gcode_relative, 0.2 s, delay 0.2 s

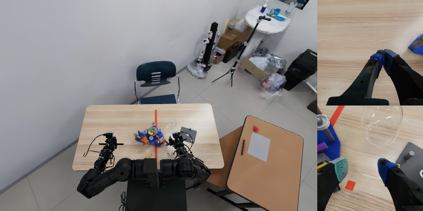R 321 -142 102, 81 21 -55, 27 -96 3, 38. L 266 294 217, 77 -2 -63, -2 -100 0, 0. Camera -172 -30 1359, 53 0 -85, -1 -100 -1

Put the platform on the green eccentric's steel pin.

T1 G91 G1 X3.7 Y-22.1 Z-9.5 A0.5 B-0.7 C-4.7 S39.0
